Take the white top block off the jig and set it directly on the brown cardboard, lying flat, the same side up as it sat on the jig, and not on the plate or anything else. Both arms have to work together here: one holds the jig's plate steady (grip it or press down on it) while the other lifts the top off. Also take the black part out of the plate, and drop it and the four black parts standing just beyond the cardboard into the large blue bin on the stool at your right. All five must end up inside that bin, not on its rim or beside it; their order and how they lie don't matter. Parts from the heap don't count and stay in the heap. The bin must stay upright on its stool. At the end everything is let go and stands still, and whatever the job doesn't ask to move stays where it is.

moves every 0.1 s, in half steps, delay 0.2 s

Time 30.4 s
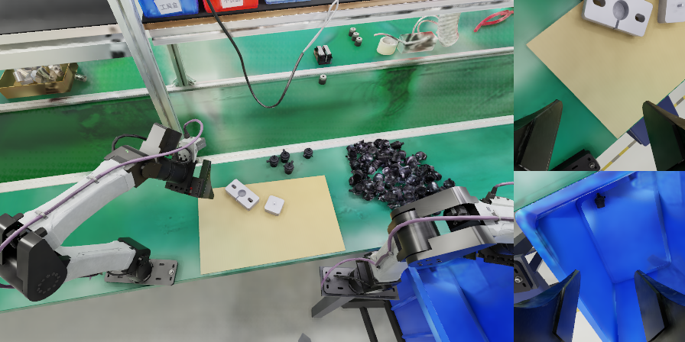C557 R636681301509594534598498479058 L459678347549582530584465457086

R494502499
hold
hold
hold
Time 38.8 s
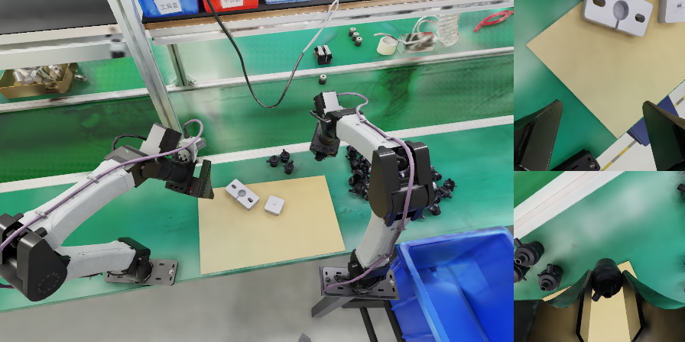C557 R555689387513588545594505465032 L459678347549582530584465457086

R549460420502512504490
R547466419500510504490
R546468418500510504490
R546472418498508503490
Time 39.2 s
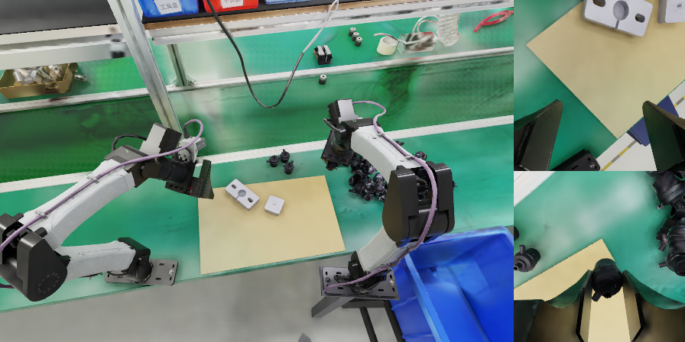C557 R563686376515588544591505459032 L459678347549582530584465457086

R544474417497508505490
R543478414497506505490
R542480413497504505490
R542482413497502505490
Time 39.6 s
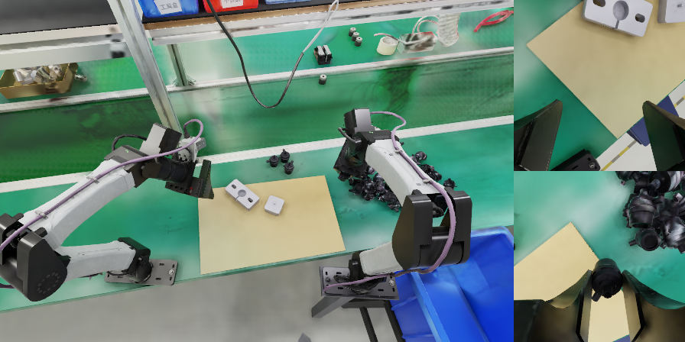C557 R571684365519589542588504452032 L459678347549582530584465457086

R542484416497502505490
R546486421497500505490
R548488422494500506490
R551488428494498506490
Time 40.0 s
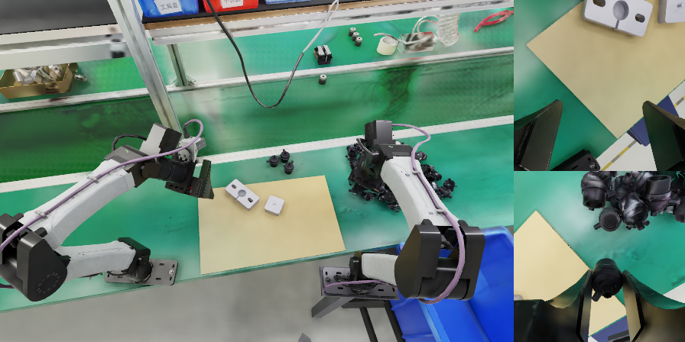C557 R580683353522589539584503446032 L459678347549582530584465457086

R551488433496496507490
R551490435497494505490
R550488437497492505490
R549488439499492506490
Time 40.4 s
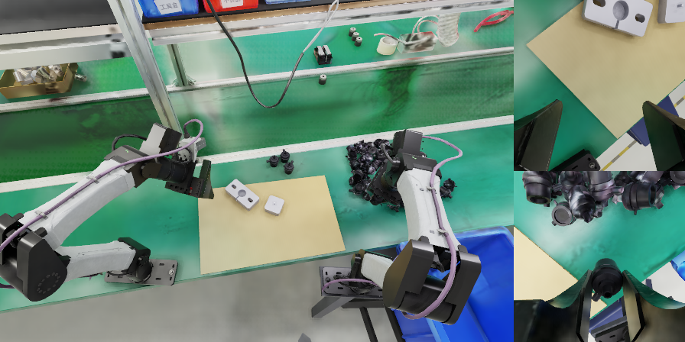C557 R592683343524591534579502439032 L459678347549582530584465457086

R550488441499492506490
R547488442500490504490
R545486446501490506490
R546486448502490504490
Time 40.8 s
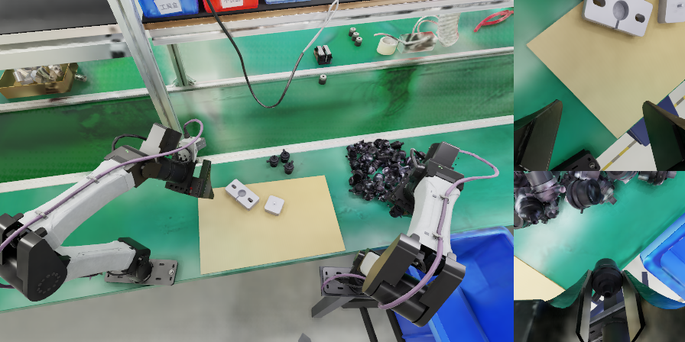C557 R604684333524592529575501434032 L459678347549582530584465457086

R546484451502490504490
R548482452503490502490
R552476454504490500490
R553472455506490499490
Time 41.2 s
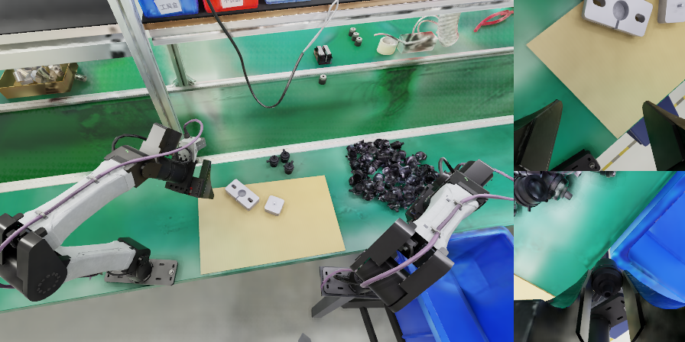C557 R613685322523594525572500431032 L459678347549582530584465457086

R555470456506490499490
R554472454507490497490
R551472456507492497490
R534472472507490497490
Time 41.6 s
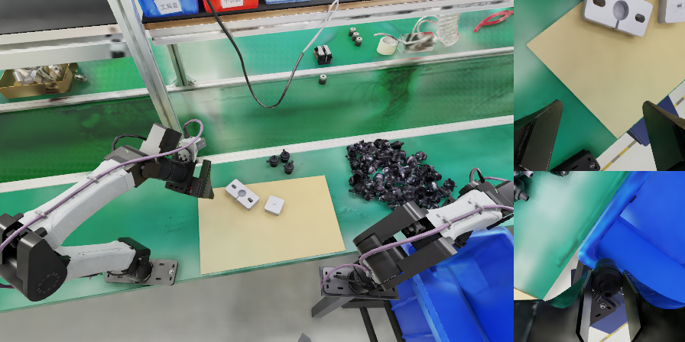C557 R623685313523595522569500428032 L459678347549582530584465457086

R529472480507490497490
R525472482509490496490
R525472482509492496490
R521472485509494496490
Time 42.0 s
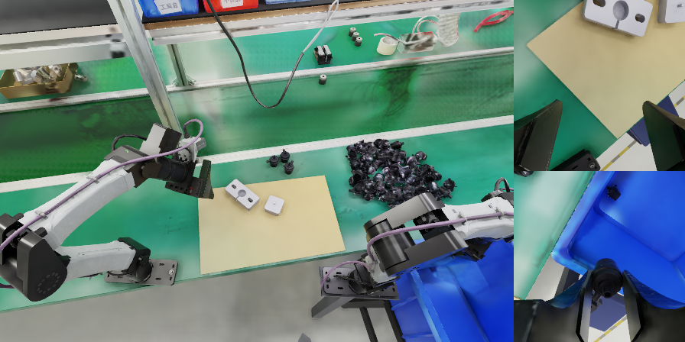C557 R629685306523595520569499428032 L459678347549582530584465457086

R515472495509492496490
R513472498508492498490
R513474498508494498490
R513474498508494498490
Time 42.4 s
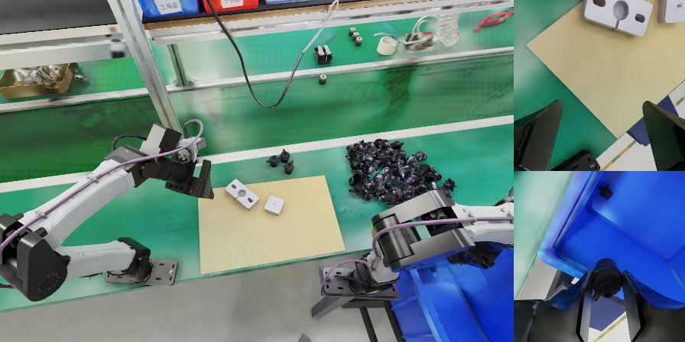C557 R632685302523595520569498427032 L459678347549582530584465457086

R511474497509496496490
R511472497509496496490
R510472499509496496490
R508472502509494496528
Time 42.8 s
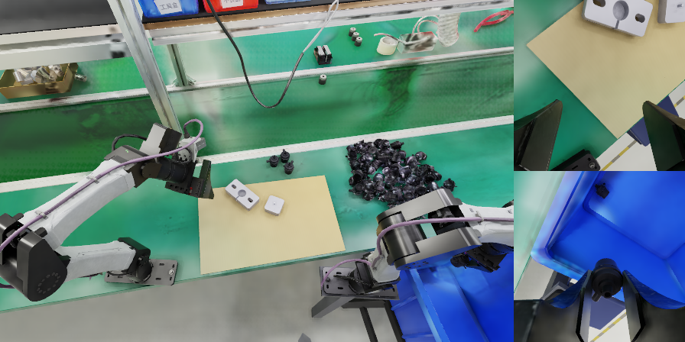C557 R634685300523595519568498427032 L459678347549582530584465457086

R505472508509494496528
R501472510509494496523
R501472510509494496500
R500474512509494496500
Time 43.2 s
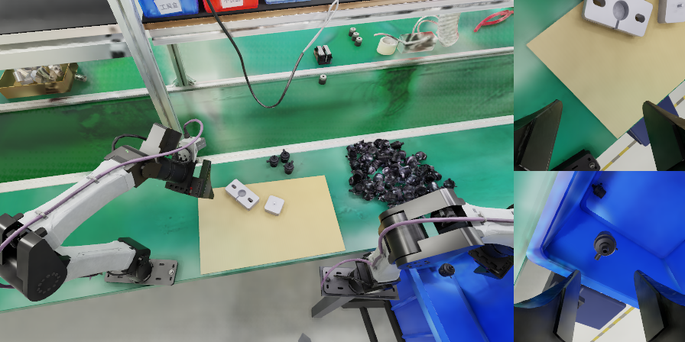C557 R635685299523595519568498427058 L459678347549582530584465457086

R500474512509494496500
R499478509509496496500
R497484505507496497500
R498488503
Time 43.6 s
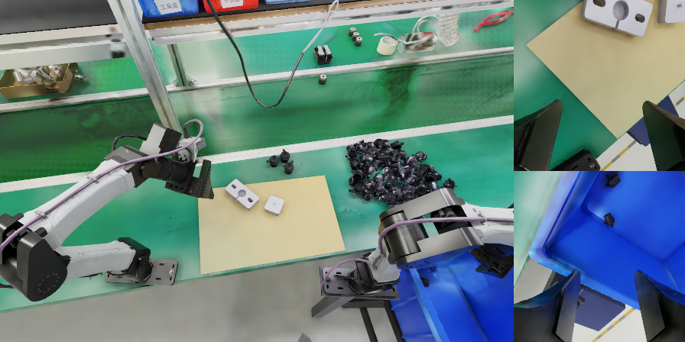C557 R635683300523595522569500428058 L459678347549582530584465457086

R499490502
R502492501
hold
hold
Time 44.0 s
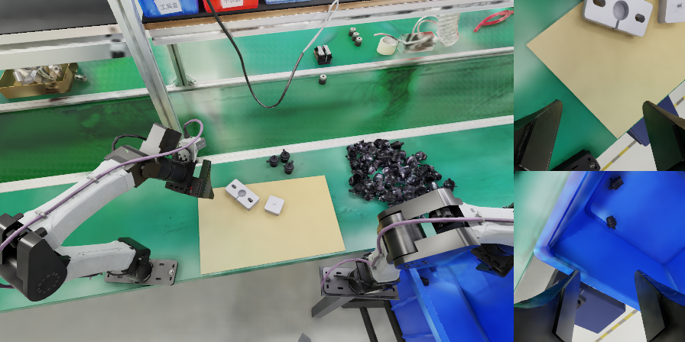C557 R635682301524594524570500429058 L459678347549582530584465457086

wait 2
R502500501
R503502511
R506502525498496499500
R507502542497494498500
R509504562497490498500
R511508575495490497500
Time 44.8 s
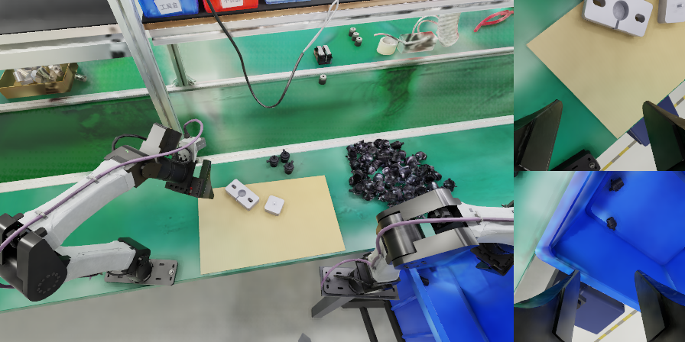C557 R634681304523594525572500431058 L459678347549582530584465457086

R513512586496492495500
R509516600494492494500
R504516613496492491500
R495516626497490489500
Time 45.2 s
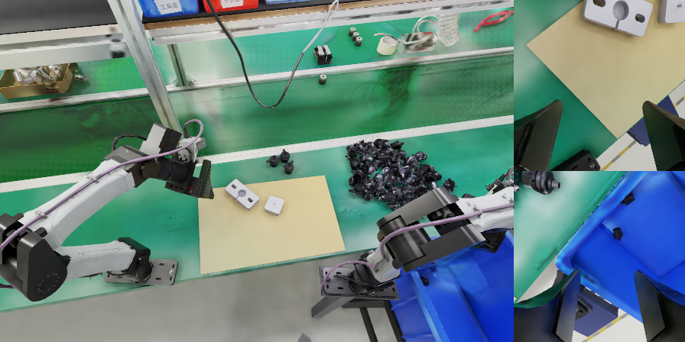C557 R633682318521594527580500440058 L459678347549582530584465457086

R485516636500490488500
R472516645503490488500
R455514650506492487500
R436514653508492486500
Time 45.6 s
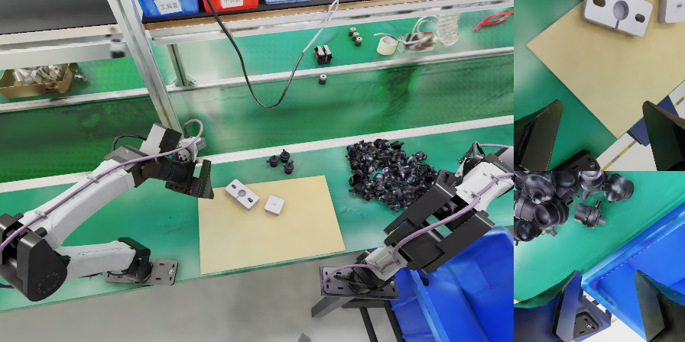C557 R627683339519593530588497453058 L459678347549582530584465457086

R417512655513492487500
R400514652515492488500
R383514644518492490500
R368512635520492491500
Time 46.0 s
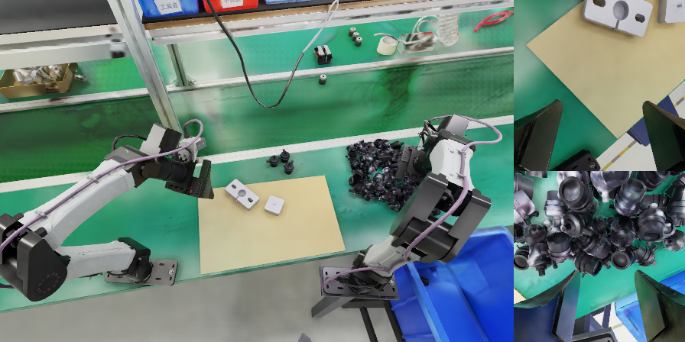C557 R609684363517591537594496468058 L459678347549582530584465457086

R355510622522494495500
R346510610524494496500
R339508594524496499500
R337510578525496501500
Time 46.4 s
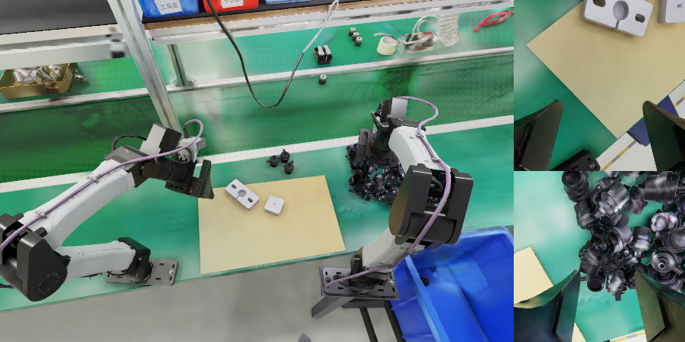C557 R582685380511588546598497482058 L459678347549582530584465457086

R338508565524498503500
R345506550523498505500
R356506540522500506500
R370506528521502508500
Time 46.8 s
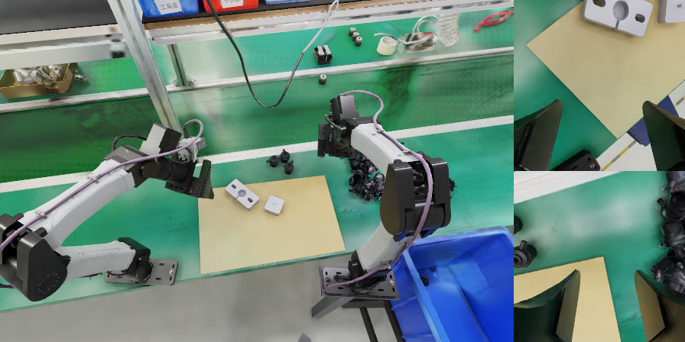C557 R553686387503585553600501494058 L459678347549582530584465457086

R388506523519504507500
R407506518516504508500
R429506520516506505500
R454506521514508504500
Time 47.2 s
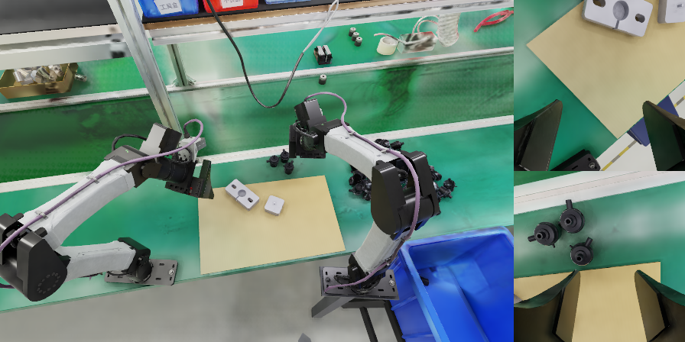C557 R533686386495582557600505501058 L459678347549582530584465457086

R478506524511510502500
R492506525509512501500
R496508526508510498500
R495508523508510498500
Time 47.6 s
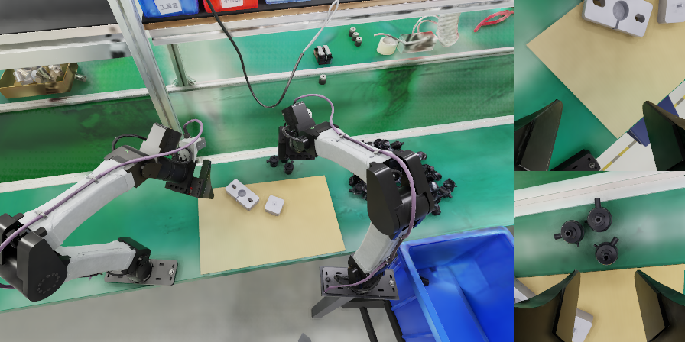C557 R528686386493580559600507502058 L459678347549582530584465457086

R496510521508508498500
R496510521508508498500
R496508518506506499500
R497504512504504500500
